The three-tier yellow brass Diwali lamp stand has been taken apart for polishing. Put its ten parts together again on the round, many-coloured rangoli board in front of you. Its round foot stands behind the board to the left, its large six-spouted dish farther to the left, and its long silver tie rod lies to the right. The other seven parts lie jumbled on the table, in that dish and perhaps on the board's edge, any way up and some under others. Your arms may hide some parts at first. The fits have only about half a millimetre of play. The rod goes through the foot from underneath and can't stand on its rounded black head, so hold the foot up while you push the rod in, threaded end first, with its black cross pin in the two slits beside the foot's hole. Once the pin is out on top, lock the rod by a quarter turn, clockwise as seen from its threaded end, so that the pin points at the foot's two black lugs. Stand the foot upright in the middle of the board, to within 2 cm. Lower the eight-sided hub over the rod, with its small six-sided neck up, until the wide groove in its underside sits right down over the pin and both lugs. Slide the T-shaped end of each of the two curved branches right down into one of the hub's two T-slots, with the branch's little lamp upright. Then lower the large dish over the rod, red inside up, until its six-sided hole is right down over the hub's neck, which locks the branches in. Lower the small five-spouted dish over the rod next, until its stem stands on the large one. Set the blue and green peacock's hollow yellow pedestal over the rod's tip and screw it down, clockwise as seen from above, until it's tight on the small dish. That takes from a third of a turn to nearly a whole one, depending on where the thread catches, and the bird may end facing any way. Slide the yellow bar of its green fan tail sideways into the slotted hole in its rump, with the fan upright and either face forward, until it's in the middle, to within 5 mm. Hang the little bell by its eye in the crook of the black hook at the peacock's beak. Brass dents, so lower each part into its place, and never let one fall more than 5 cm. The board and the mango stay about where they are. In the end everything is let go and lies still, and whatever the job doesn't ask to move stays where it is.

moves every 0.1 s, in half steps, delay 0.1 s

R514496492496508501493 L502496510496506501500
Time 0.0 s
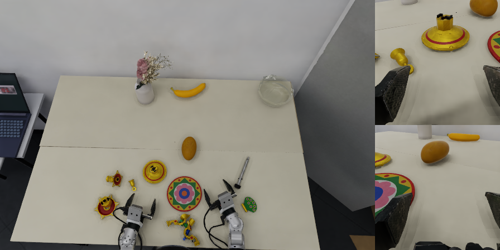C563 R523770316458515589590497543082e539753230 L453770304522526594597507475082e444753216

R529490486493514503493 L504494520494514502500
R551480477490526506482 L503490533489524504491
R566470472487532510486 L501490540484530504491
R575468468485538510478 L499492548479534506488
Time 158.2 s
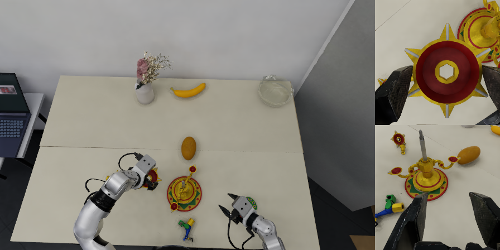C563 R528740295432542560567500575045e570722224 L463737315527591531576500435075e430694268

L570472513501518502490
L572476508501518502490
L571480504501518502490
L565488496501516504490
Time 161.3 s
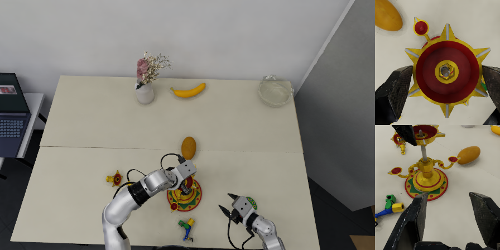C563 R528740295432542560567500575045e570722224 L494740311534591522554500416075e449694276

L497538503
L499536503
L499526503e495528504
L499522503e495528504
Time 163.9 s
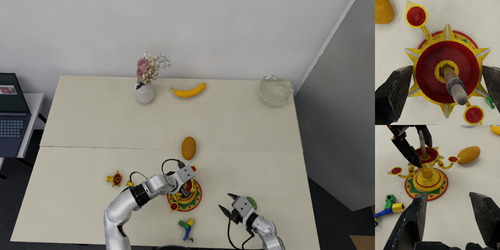C563 R528740295432542560567500575045e570722224 L494754311534591523555500417075e446704277

L502502495
L499502496
L497502497
hold
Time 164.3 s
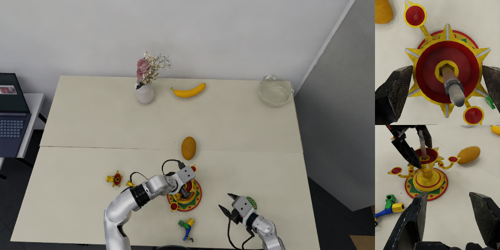C563 R528740295432542560567500575045e570722224 L494754311534591523555501416075e446704277

L498500501
L500500500
L503502501
L503502497
L503502497
L503502497
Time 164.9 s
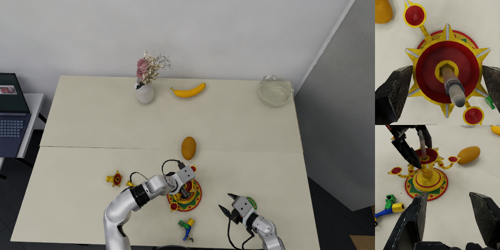C563 R528740295432542560567500575045e570722224 L494754311534591523555500416075e446704277

L501502502
L501504502
L502506499
L499508498
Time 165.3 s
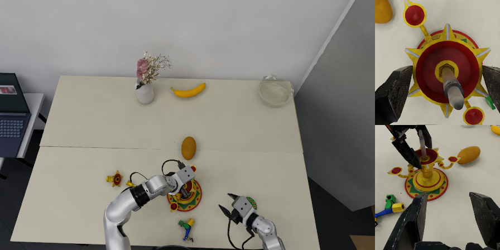C563 R528740295432542560567500575045e570722224 L494755311535591523555500416075e446704277

L499508498
L502506499e500514500
L499504498e501512502
L499504498
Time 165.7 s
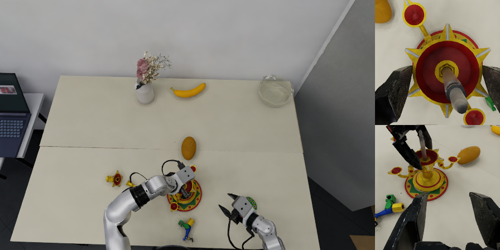C563 R528740295432542560567500575045e570722224 L494755311535591523555500417075e446705277

L499504498
L499506498
L499504498
L499504498
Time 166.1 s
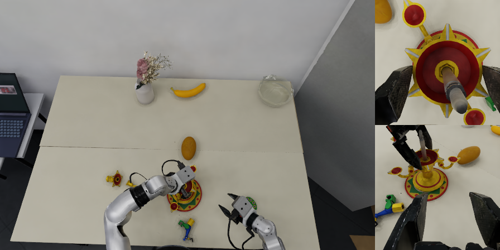C563 R528740295432542560567500575045e570722224 L494755311535591523555500416075e446706277

L499504498
L499504498
L499504498
L499504498
L499504498
L499504498
L499504498501500502514
L499504498501500502507
L493492494498500501505
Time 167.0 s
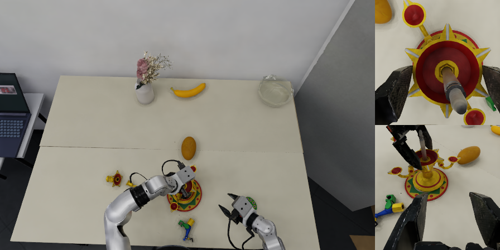C563 R528740295432542560567500575045e570722224 L494756311534591523555501417078e446706277

L493472492
L487450488
L484436487
L463442482504496494500
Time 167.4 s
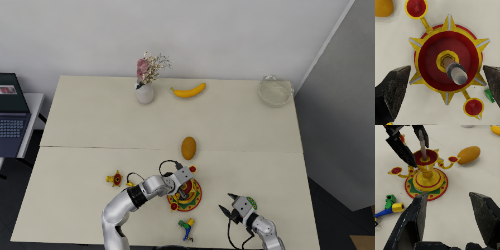C563 R528740295432542560567500575045e570722224 L491752310533592522555500417081e443704277

L445454476505494491500
L454466477503494490500
L454476475503496490491
L444480479504492488491
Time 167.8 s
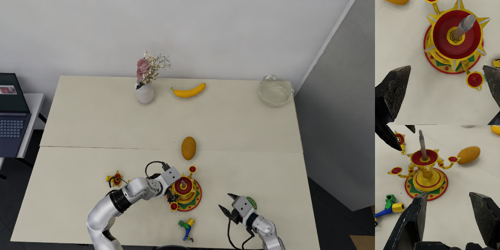C563 R528740295432542560567500575045e570722224 L481745307535590526559500419079e433701272

L432482480506488487495
L464482484506496489500
L464488491507494486500
L448492495509488484500
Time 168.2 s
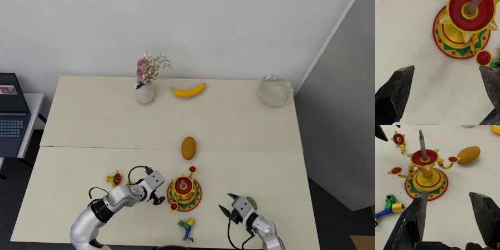C563 R528740295432542560567500575045e570722224 L470744303537588530565498424072e423701263

L425494500510480483500
L460490501510490487500
L462496508513488484494
L448504510514482481494
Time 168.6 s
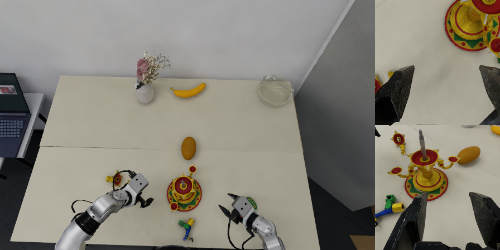C563 R528740295432542560567500575045e570722224 L459745302541584536572495431071e416701253

L440506511512480482500
L446500515516482481500
L439506515515478479500
L437508514512478482500
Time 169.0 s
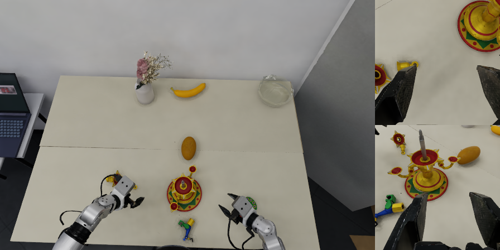C563 R528740295432542560567500575045e570722224 L448748303543578546579491440067e413700244

L438506516514478481495
L429508515514476481495
L432508512512476482500
L431506515514476481500
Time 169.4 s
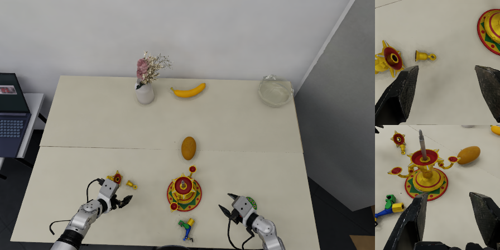C563 R528740295432542560567500575045e570722224 L436751304544570556586485451062e412699239

L423508513513472480500
L425508512512474482500
L428514518512472482500
L431522521513470480500
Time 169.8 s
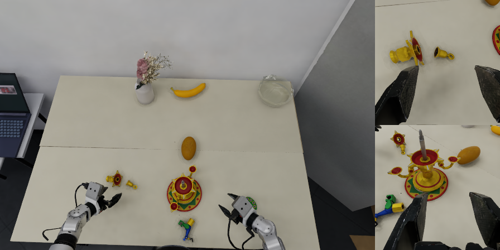C563 R528740295432542560567500575045e570722224 L425754306543562566590477462062e411700238

L441518519511474485500
L453518523511476489495
L467520524509480490495
L470524523507480491500e499548503
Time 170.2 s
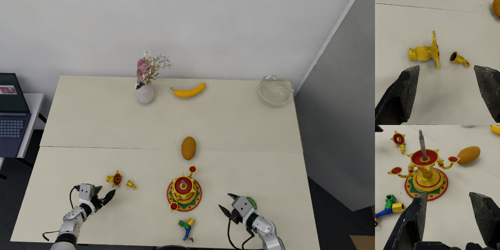C563 R528740295432542560567500575045e570722224 L419760310540554574591470473059e411706241

L469518521506482493500e499544498
L475502518507486497500
L482486526511490500500
L486500514504492500500
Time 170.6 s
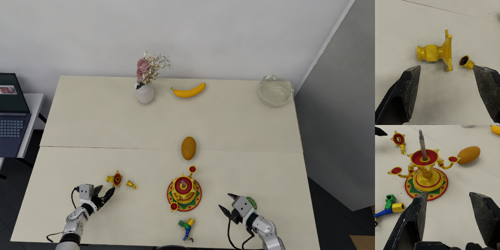C563 R528740295432542560567500575045e570722224 L417764312537550578591464480058e411714242

L489506511504492499500
L487504511504492499500
L488502513506492498500
L488504513504492500500e503524497
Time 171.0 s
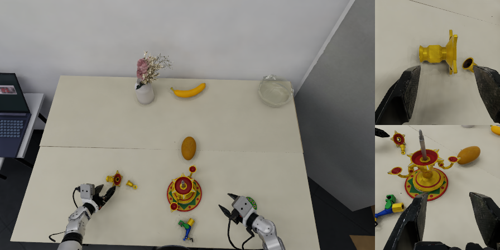C563 R528740295432542560567500575045e570722224 L417767314536549580591462482058e412717242

L487498511504494500500e502518495
L485494506
L485486506
L493492503
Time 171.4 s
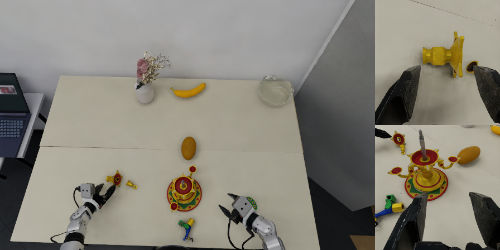C563 R528740295432542560567500575045e570722224 L416768315534547581591462484058e412720242

L494494502
L492492501
L494494500
L496496500
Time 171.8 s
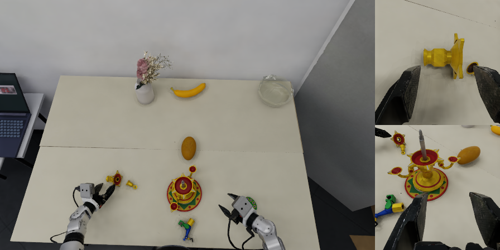C563 R528740295432542560567500575045e570722224 L416767315534547582591462484058e412720242

L496498500
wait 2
L503510512
L508522525
L511528532
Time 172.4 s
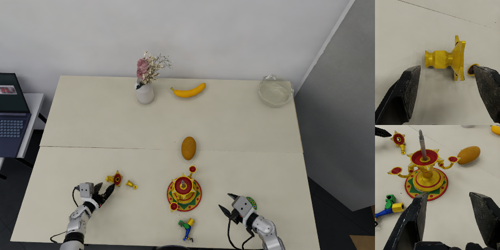C563 R528740295432542560567500575045e570722224 L415767317533546582591462484058e413721243

L510532526
L507526519
L506520515
L508514514
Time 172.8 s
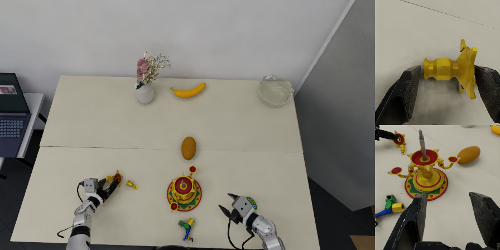C563 R528740295432542560567500575045e570722224 L417771322533546583591462484058e416725248

L510512513
L510510509
L508508503
L507504502
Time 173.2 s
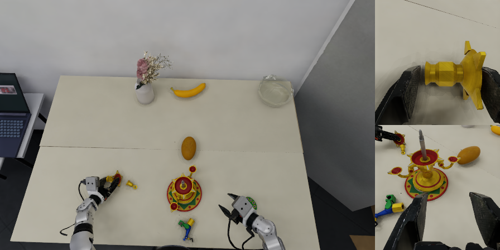C563 R528740295432542560567500575045e570722224 L417773324532546582592463485058e417727250

L509504501
L509504501498502501460
L510504503498502501460
L507504502498500501460
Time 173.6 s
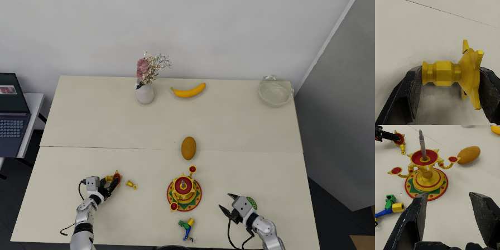C563 R528740295432542560567500575045e570722224 L417773324533546582592463485051e418727250

L504504499500500500460
L504504499499500498460
L501496497
L501488497
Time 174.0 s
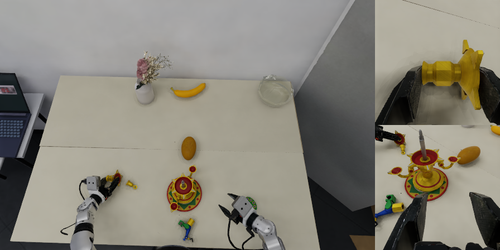C563 R528740295432542560567500575045e570722224 L418773324532547582592463485051e417727250

L501476497
L498466501
L497454503
L500450504
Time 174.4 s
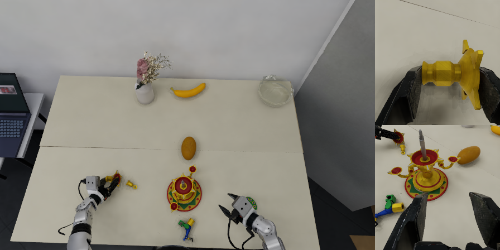C563 R528740295432542560567500575045e570722224 L418770323533549581592463485051e416724249

L500464504
L501480504e497500493
L500488504e500506496
L496488506
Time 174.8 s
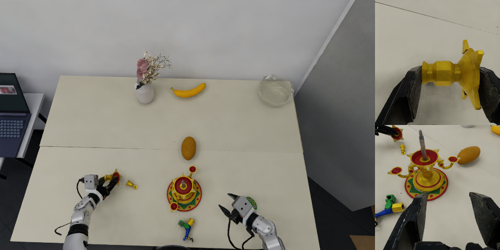C563 R528740295432542560567500575045e570722224 L418767323533549581592462486051e414722247

L498484507
L498488505
L498488505
L497492503
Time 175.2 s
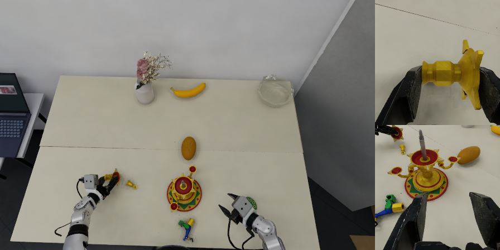C563 R528740295432542560567500575045e570722224 L418766323533548581591462485051e414722247

L497496503
hold
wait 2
L520492492502504493490
L539484485503506486490
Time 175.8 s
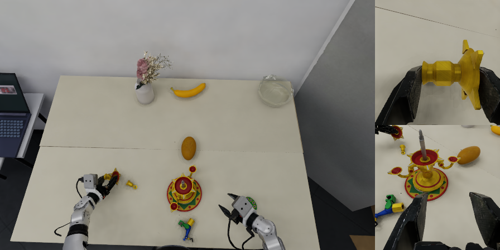C563 R528740295432542560567500575045e570722224 L418765323533547582592463485051e414722247

L561478474504508477490
L573474471506508472490
L568472475507506474490
L568470477506506472490e496510467
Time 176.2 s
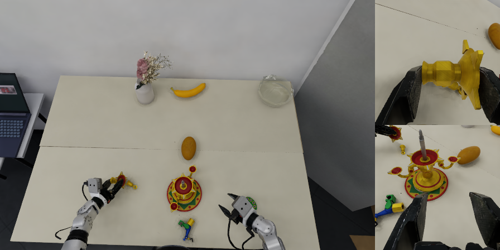C563 R528740295432542560567500575045e570722224 L427762318542542581586453480051e412720242

L570468475506506472490e497516467
L571466472506508472490
R492500497505500502500 L578460473508510471490
R483500496510498504500 L577464472507508469490
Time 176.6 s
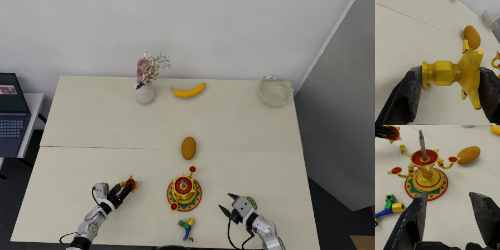C563 R528740295432542560567501575045e570722223 L439758313551532580576440476051e412722236

R477498496513496506500 L574468470507508469490e505532470
R469500493516492507500 L575468468507508469490e511540468
R461502489518492508500 L575466468508508471490
R459500488521490509500 L573466467507510474490
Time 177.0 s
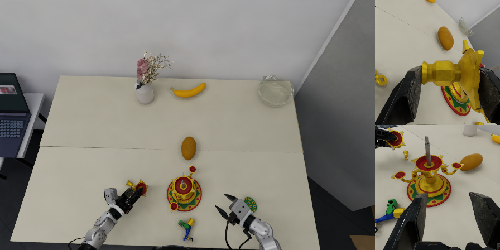C563 R525740294429534562565498576045e568725222 L451753308559519579563428471051e413727232

R454500486523490510500 L573468467506510472490
R451500485523490510500 L574470464503510471490e523546476
R450500483523488510500 L575474462503510471490e528550474
R448500484525488509500 L576474459504510473490
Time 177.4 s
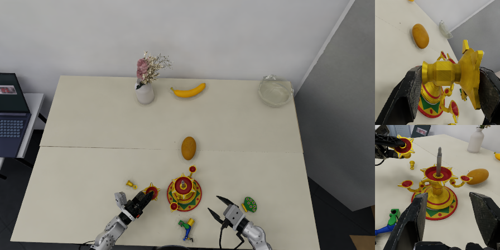C563 R518740292425521562562492578045e565732220 L464747303564505576548419465051e415732229

R448502482526488511500 L574472460505510474490
R448502484524488512500 L576476459504510473490
R448502484524488512495 L574478460502510473490
R448500484523488510495 L571478461503510475490
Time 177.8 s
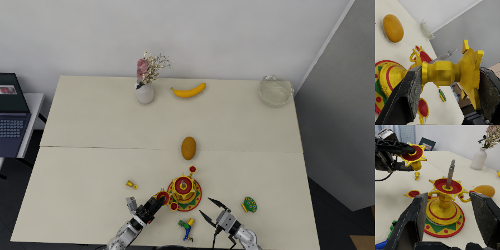C563 R510740290421506561559484579044e560738218 L475743298567492573533415460051e421740226

R452500482521488509500 L563478464502510478490
R462500485516490507500 L548484470502508484490
R462502485516490507500 L540486476501508487490e528522489
R462500485516490509500 L536488477501508487490
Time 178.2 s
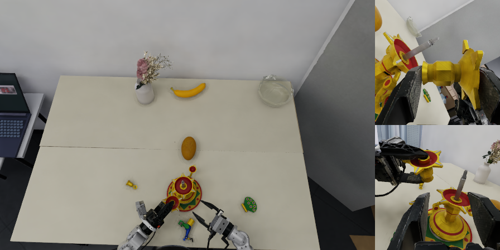C563 R504740289418496557557478579041e555743218 L484740294568483571522412457051e425745225

R464500484514490509500 L533490476499508487490
R468500485511492506500 L528492478500506489490
R471498488509492505500 L528492478499506492490
R471496488509492505500 L520492481500506494490
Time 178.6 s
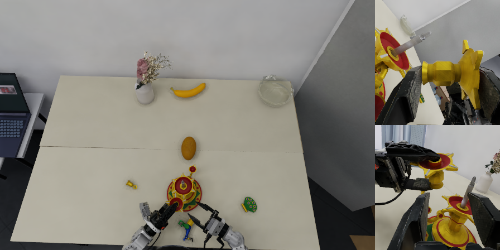C563 R500741287417489554555474579041e552746219 L488739293569479570518412456051e429747224

R471496488509492507500 L516494485498504494490
R471498488509492507500 L512496487498504494490
R474498489509492505500 L512496487498504494490
R480498488506494504500 L512496487498504494490
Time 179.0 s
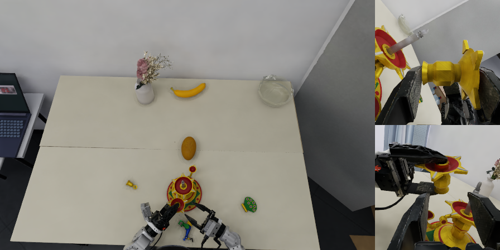C563 R497741287416484552555471579041e550747219 L488738292569478569517412456051e429748224

R485496489503494503500 L512496487498504494490
R487494490 L509496490
R488496492 L506496493
R488496492 L503498497
